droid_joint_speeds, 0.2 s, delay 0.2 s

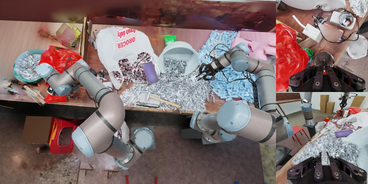R joints 62 -94 120 -83 -64 34, 362 -160 163, -23 60 -76, 93 36 0, 20. L joints 129 -68 94 -116 -90 -71, 389 741 118, 0 1 -100, -93 -36 0, 6. Camera 10 283 1208, 27 -2 -96, -9 -100 0

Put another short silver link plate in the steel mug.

[0.00, 0.00, 0.00, 0.00, 0.00, 0.00, 0.77, 0.00, 0.08, 0.06, -0.14, 0.00, 0.00, 0.94]
